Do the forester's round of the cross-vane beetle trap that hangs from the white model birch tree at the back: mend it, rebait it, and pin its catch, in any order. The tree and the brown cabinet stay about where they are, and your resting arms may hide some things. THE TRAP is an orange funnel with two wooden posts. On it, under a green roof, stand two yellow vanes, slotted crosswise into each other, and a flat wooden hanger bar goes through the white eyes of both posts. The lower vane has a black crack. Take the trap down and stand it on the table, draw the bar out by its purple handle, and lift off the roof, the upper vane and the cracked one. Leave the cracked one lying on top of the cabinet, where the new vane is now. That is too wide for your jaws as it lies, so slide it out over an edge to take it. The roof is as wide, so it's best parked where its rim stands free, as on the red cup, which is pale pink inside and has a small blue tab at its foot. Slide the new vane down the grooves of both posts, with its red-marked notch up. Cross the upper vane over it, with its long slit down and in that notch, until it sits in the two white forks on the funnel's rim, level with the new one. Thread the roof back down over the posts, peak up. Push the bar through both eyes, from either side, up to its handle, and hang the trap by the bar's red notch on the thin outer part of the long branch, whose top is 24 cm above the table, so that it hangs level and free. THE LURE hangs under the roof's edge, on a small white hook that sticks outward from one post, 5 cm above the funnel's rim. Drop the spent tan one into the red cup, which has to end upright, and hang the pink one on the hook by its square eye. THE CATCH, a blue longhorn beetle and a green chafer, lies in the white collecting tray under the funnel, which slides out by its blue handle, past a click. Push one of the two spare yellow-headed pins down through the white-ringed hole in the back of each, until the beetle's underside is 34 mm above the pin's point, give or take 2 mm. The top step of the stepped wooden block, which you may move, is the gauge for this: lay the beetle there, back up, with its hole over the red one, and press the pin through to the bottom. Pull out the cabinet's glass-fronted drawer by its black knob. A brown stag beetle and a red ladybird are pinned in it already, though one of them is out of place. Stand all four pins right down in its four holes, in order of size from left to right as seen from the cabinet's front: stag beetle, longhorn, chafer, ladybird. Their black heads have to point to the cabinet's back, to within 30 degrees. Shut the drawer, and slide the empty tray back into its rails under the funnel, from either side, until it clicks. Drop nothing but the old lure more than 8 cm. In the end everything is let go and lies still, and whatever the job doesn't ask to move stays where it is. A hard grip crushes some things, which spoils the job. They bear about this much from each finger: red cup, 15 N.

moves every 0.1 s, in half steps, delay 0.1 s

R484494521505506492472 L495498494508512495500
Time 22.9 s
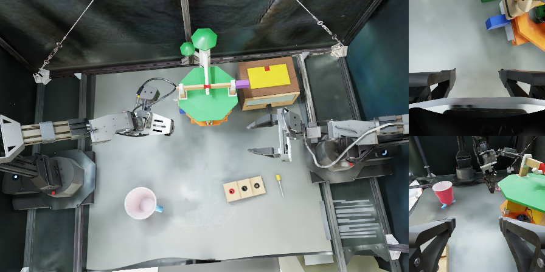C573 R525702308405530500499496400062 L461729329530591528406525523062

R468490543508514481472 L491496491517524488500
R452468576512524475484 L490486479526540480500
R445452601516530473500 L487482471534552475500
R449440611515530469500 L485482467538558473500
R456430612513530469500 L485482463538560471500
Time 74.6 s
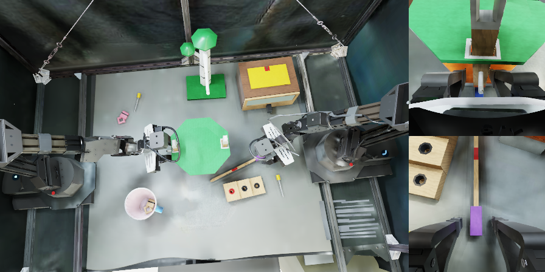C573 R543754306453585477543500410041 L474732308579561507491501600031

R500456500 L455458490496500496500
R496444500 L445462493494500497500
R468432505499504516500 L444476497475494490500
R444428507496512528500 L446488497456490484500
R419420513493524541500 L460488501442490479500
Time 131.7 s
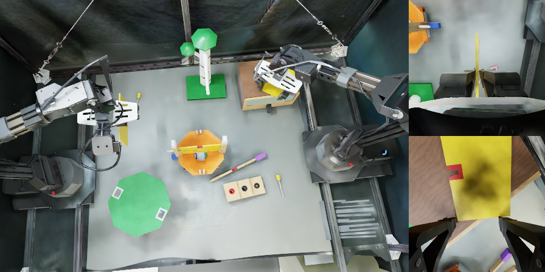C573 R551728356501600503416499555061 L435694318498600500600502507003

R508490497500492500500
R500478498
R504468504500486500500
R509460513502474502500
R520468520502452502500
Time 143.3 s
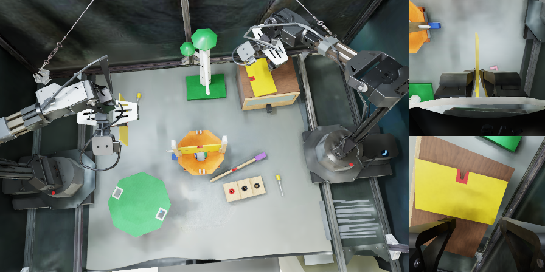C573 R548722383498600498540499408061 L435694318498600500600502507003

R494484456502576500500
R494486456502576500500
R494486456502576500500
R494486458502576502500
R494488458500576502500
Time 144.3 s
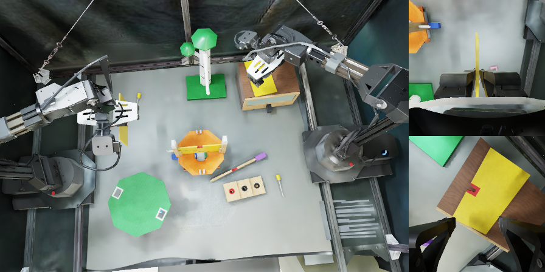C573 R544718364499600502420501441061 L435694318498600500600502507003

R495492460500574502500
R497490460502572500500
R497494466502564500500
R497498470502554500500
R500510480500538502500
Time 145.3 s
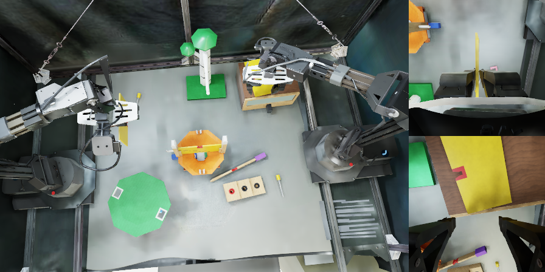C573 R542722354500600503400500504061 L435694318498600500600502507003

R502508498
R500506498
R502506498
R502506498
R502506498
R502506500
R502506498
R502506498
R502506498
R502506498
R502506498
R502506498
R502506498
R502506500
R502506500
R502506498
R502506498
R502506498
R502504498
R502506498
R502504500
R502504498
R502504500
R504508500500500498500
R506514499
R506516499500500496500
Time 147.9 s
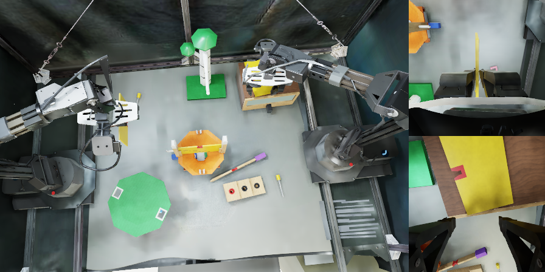C573 R543723354500600503400500504061 L435694318498600500600502507003

R504518500
R504520502
R502518502
R504518500
R504518500
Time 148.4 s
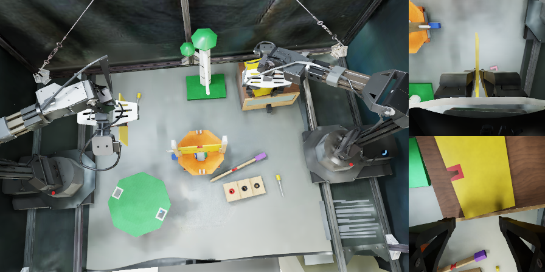C573 R543727354501600503400501504061 L435694318498600500600502507003

R504518500
R502518502
R500500500
R500500500500500500500
R500498500
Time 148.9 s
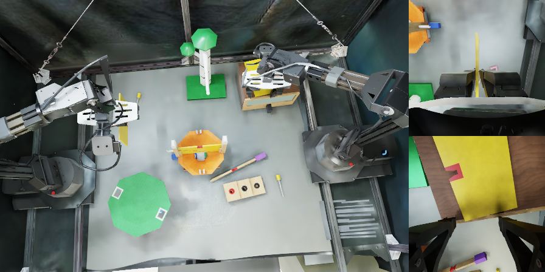C573 R543728354501600503400501504060 L435694318498600500600502507003

hold
R502494500
R500494502
R511496509502496502500
R521496516502492502500
R532496517502482502500
R540496519502474502500
R542496516502470502500
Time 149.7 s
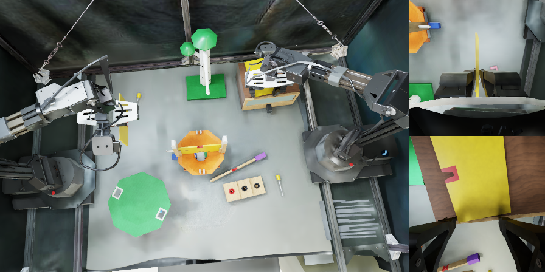C573 R547728356500600503400501492060 L435694318498600500600502507003

R540498517502468502500
R540498519502468502500
R540498519500468500500
R538498521500468500500
R536498523500470500500
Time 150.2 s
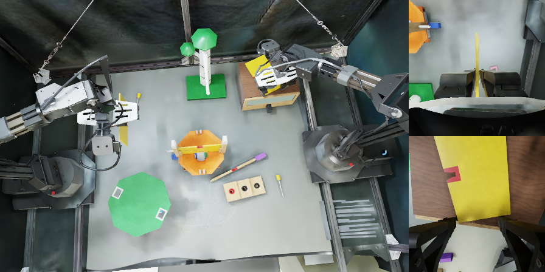C573 R554728359499600504405501468060 L435694318498600500600502507003

R534496525500470502500
R534498525502468502500
R532496527502468502500
R530498527502470500500
R524498526500474500500
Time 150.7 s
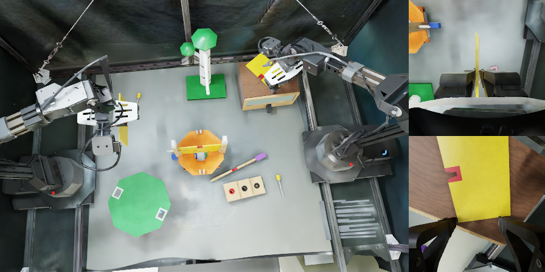C573 R561728364499600503418500443060 L435694318498600500600502507003

R520498524500480502500
R516496523502482502500
R514496525502482502500
R510496523502484502500
R508494521502486502500
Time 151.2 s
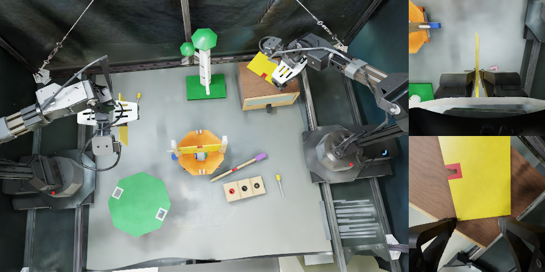C573 R565728367498600502429500429060 L435694318498600500600502507003

R503484512502492502500
R498474502
R497462506502490500500
R495450514502480500500
R492458527504458496500
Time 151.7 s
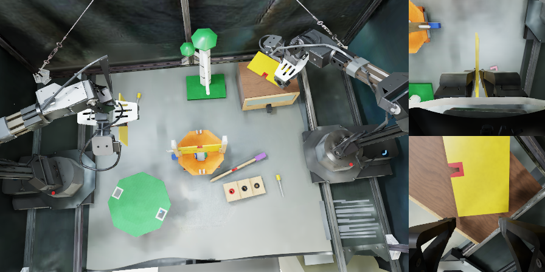C573 R566724369499600501437500422060 L435694318498600500600502507003

R489468535503440492500
R488480543503428488500
R486486545505426488500
R486490549507426485500
R486492551507426485500
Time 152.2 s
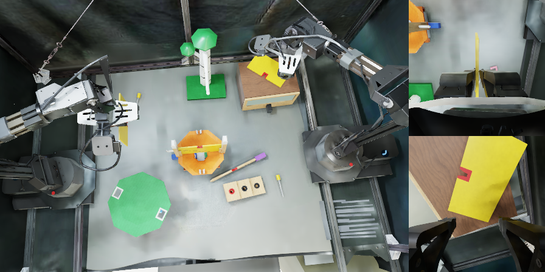C573 R565720376506600504481505402060 L435694318498600500600502507003

R486494549507426483500
R486492551507426483500
R482492552507426483500
R480492552507426483500
R482490550507428483500
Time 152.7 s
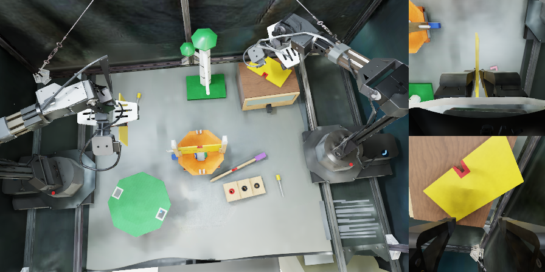C573 R563720387514598513541506409060 L435694318498600500600502507003

R482488550506432481500
R484490544507442483500
R483494538505452488500
R488508527503468492500
R494518519504482496500
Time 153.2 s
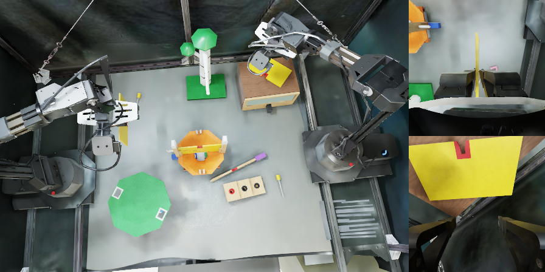C573 R559720396518596523578500438060 L435694318498600500600502507003

R495514510502492500500
R500508502
hold
R504502498
hold
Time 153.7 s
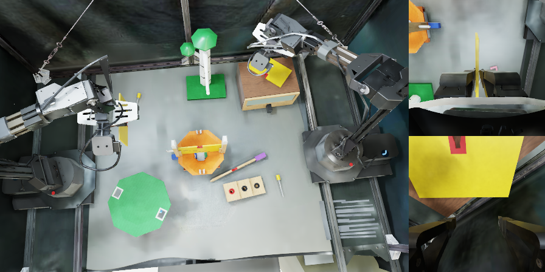C573 R558721398517595525581501442060 L435694318498600500600502507003

hold
hold
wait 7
R502504500502502498500
R500512496
R500512496
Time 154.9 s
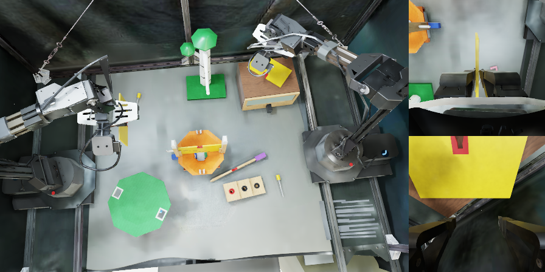C573 R559722398518595525581500442060 L435694318498600500600502507003

R500514498502502498500
R496516496
R496516498
R496518498
R498520498
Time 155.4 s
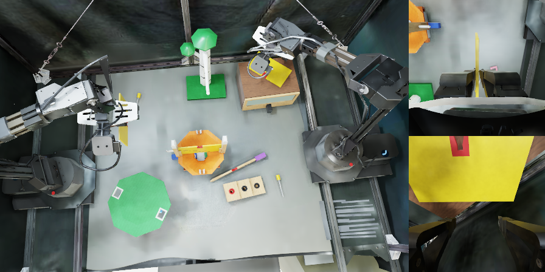C573 R559724397519595526581500441060 L435694318498600500600502507003

R498516498502502498500
R496516498
R494518497
R496516498
R496516500
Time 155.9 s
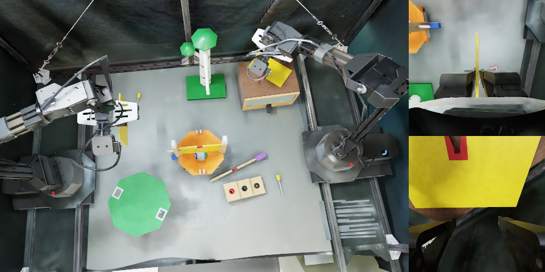C573 R559727397520594526580500441060 L435694318498600500600502507003

R496518500
R496516500
R500500500
hold
R500500498
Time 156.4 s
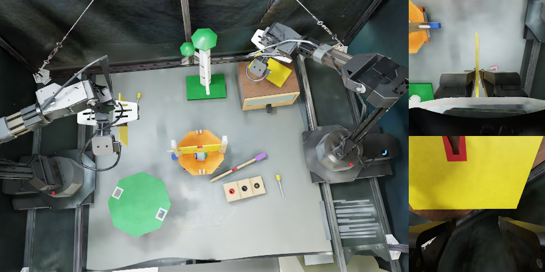C573 R559728397520594527581500441061 L435694318498600500600502507003

hold
R487500489498496502500
R478500482498492504500
R468500475498482504500
R461500469498472502500
R459500467500466502500
R463500467500466502500
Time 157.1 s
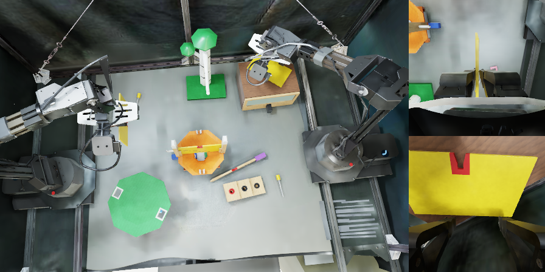C573 R555728394517595528587499451061 L435694318498600500600502507003

R465500465500466502500
R467500463500466500500
R469500465500466502500
R470502460500464502500
R472502458498464500500
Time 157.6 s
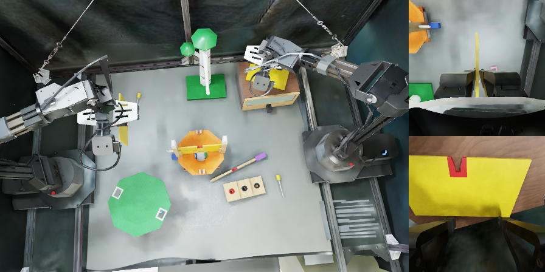C573 R549727387507594532597500478061 L435694318498600500600502507003

R474502458498466500500
R481506468498478500500
R483506471498482502500
R485506471498480500500
R488506475498484500500
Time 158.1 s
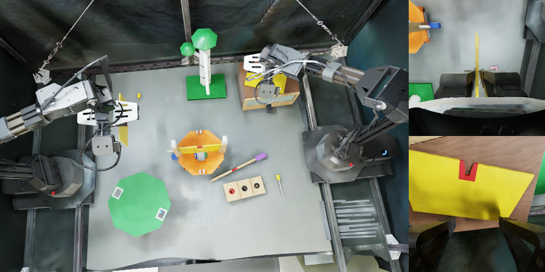C573 R545727382501594533600500497061 L435694318498600500600502507003

R488506477498486500500
R490506477498486500500
R488506477498486500500
R490506475498486500500
R488506475498486500500
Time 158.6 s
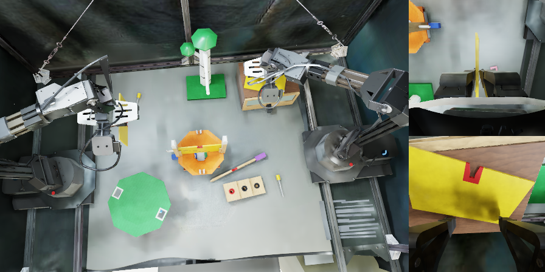C573 R544727379498594533600500507061 L435694318498600500600502507003

R488508475498488500500
R492508481498492500500
R493508487
R495508490
R495508490
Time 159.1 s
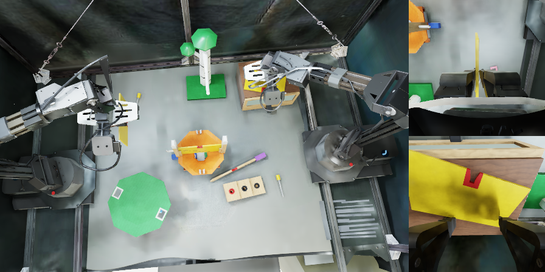C573 R543727377496594533599500512061 L435694318498600500600502507003

R495508490
R495508490
R493506491
R495508490
R495508490
R495508490
R497508490
R493506491
R495508490
R495508490
R497508490
R495506490
R495506490
R495508490
R495508492
R495508490
R495506490
R495508490
R495508490
R495506490
R495506490
R497494492
R497480492496500498500
R506472501488512499500
R509468515480522500500
R521470528468534501500
R529478534460542501500
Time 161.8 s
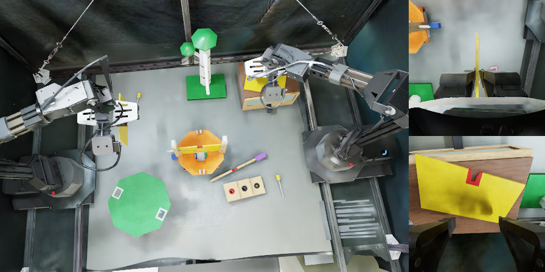C573 R546723377500598521600499502061 L435694318498600500600502507003

R529484530462540503500
R522488526466534505500
R511504515476520504500
R503516510486512503500
R497514506494506503500
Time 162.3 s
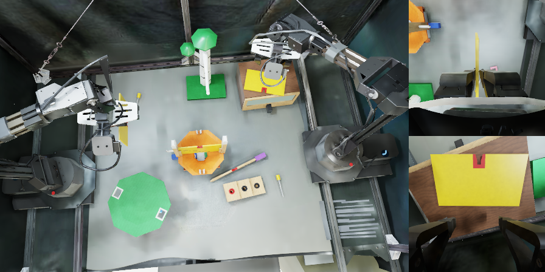C573 R552722381501600498598498479061 L435694318498600500600502507003

R493504507
R495500506
R497498506
R497498508
R497498506
R497498506
R499498506
R498498504
R498498504
R496498504
R498498504
R498500504
R498498504
R498498504
R498498504
R498498504
R496498504
hold
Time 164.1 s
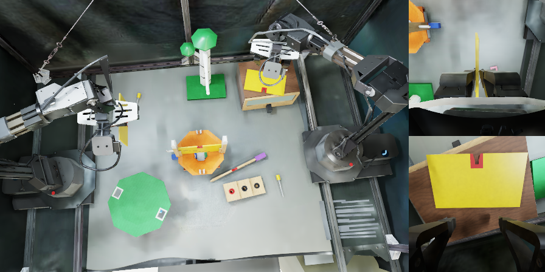C573 R551723382501600497598499479061 L435694318498600500600502507003

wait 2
R502504502
R502510502
R504512502
R504518498
R506522495
R505522494
R506522495
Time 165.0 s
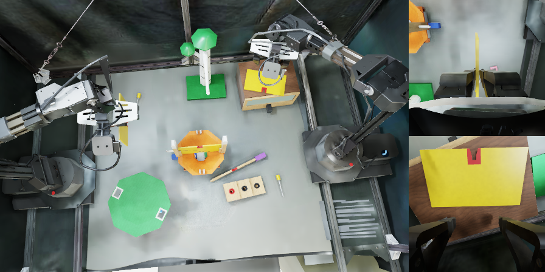C573 R551725383500600499598500478061 L435694318498600500600502507003

R505524494
R505522494
R505522494
R504522496
R504520496
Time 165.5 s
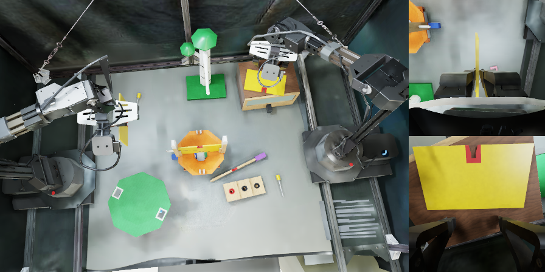C573 R551728383500600499598500478061 L435694318498600500600502507003

R500500500500500500500
hold
R502500500
R500498500
hold
R501498484498498500500
R498498472498496498500
R495498462498488498500
R490500455500480498500
R491498467500482500500
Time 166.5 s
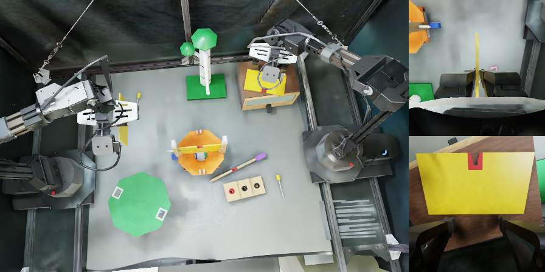C573 R550728379500600498598499482061 L435694318498600500600502507003

R493500470500484500500
R493502468498484498500
R493502470498486498500
R494502472498486498500
R496504472498484498500
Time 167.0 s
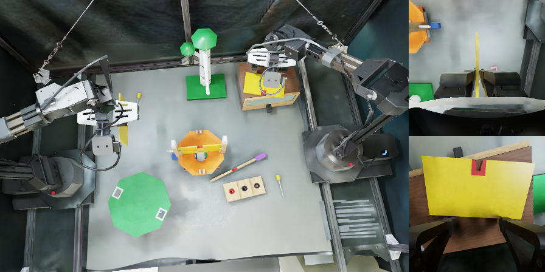C573 R548727377500600498600500490061 L435694318498600500600502507003

R495504470498486498500
R495506470498486498500
R493506470498486498500
R495506470498486498500
R498506476498490498500
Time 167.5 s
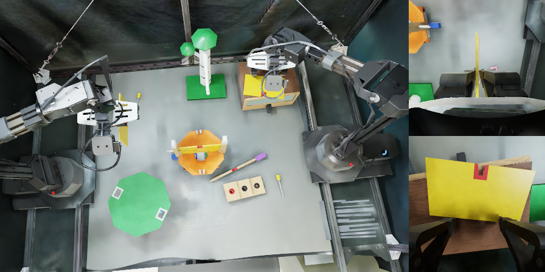C573 R547727373500600499600500500061 L435694318498600500600502507003

R498506480498494498500
R499506484
R501506486
R499506486
R501506486
R499504486
R501504484
R501506486
R501504486
R501506486
R501506486
R501506486
R501506486
R501504486
R501506486
R501506486
R501504486
R501506486
R501506486
R501504486
R501506486
R501506486
R501506486
R501506486
R501500486
R501494490
R501492492
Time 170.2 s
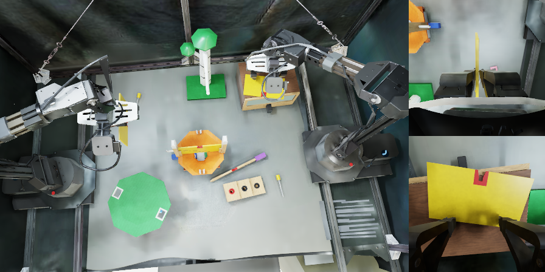C573 R547727372501600498600499501061 L435694318498600500600502507003

R502490500500504500500
R503490508500506500500
R501488510502506502500
R501490516502508502500
R504492520500512502500
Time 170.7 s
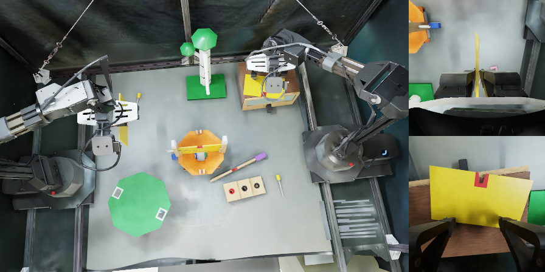C573 R547726372502600497600498499061 L435694318498600500600502507003

R504492518500510502500
R506496520500510500500
R506498520500512500500
R506498518500510500500
R506498518502510500500
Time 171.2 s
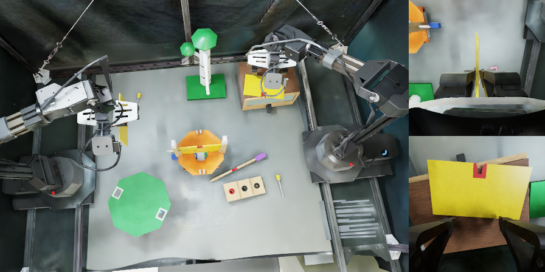C573 R548726375501600497600499493061 L435694318498600500600502507003

R504498518502510500500
R504498518500510500500
R503504516500508500500
R503510512
R501510510
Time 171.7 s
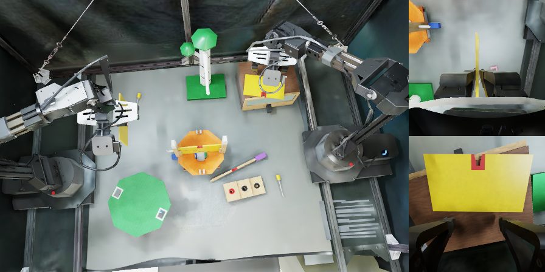C573 R549726377501600497599499487061 L435694318498600500600502507003

R503512508
R503514506
R504514504
R506516501
R506520499
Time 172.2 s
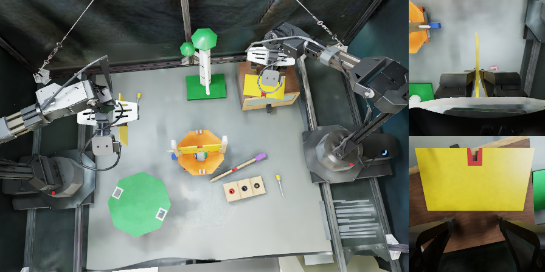C573 R548728378500600498599500487061 L435694318498600500600502507003

R506518499
R500500500500500500500
hold
R502500498
hold
R500496500
R502494500
R500494500
R498494502
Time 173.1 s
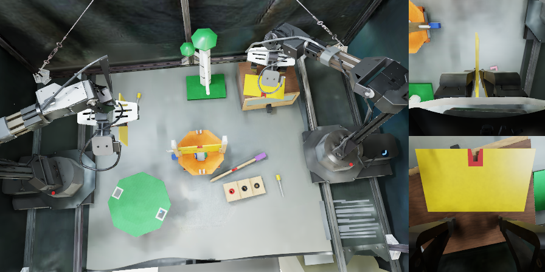C573 R549728378500600498599499486061 L435694318498600500600502507003

R499500490
R499502484
R498504480500498500500
R496502476500492500500
R494504476500490500500
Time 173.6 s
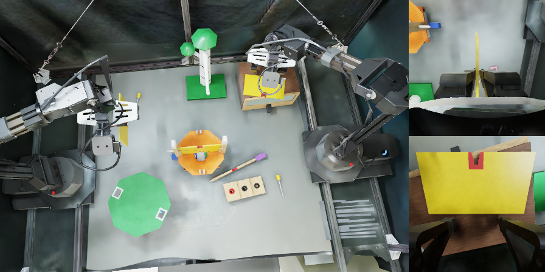C573 R548728377500600499599500487061 L435694318498600500600502507003

R492502475500488500500
R492504475498486500500
R494504472498486498500
R496506476498488498500
R496504482498492498500
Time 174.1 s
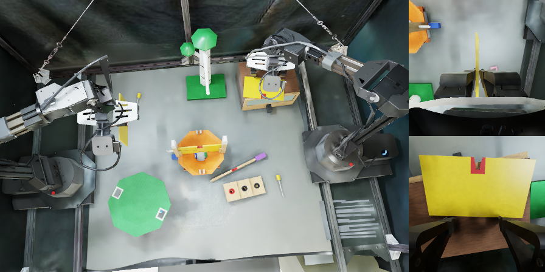C573 R547728374500600499600500493061 L435694318498600500600502507003

R499506484498494498500
R499506486
R499504488
R499506488
R499506486
R499506486
R501506488
R498506482
R500508478
R500508474
R502508472
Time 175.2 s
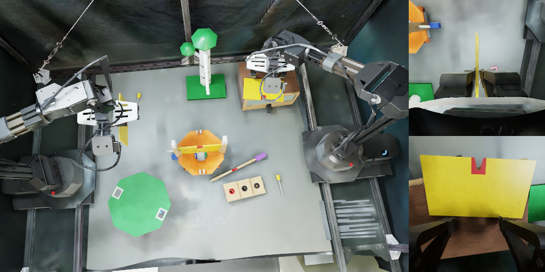C573 R547728372499600500600501496061 L435694318498600500600502507003

R500508478
R500508482
R503510484
R503510486
R501508486
R501508486
R501508486
R501508486
R503510486
R503508486
R501508486
R501508486
R501508488
R500504498
R499500508
R499486512
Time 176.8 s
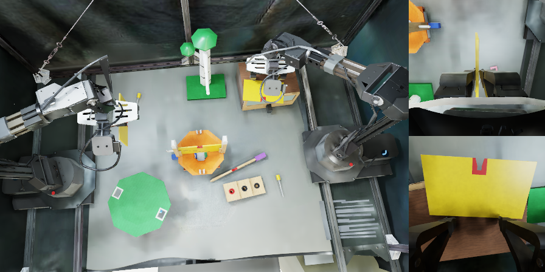C573 R547728371500600499600500496061 L435694318498600500600502507003

R499470512
R490452501500504502500
R483442489500510504500
R460436457499526510500
R436434431497538516500
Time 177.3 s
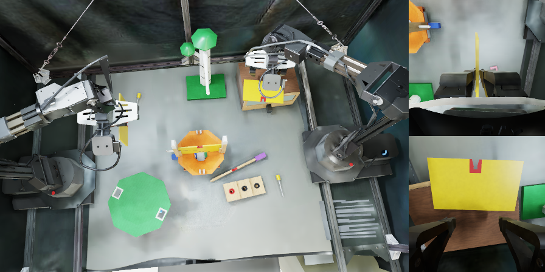C573 R545721371500600497600500491061 L435694318498600500600502507003

R420428415498542520500
R418424411498542522500
R420418413498542526500
R422414416496542526500
R423410418494544529500
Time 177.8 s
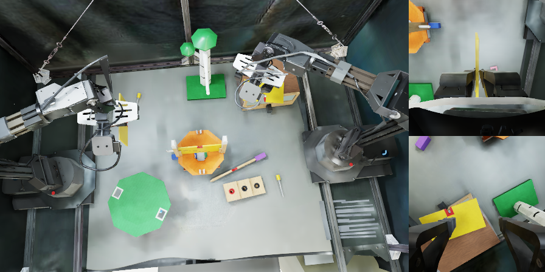C573 R527705351483598498587514453061 L435694318498600500600502507003

R425408418495544531500
R420416413491548531500
R416426411487552531500
R412460407480554526500
R407486406476556522500
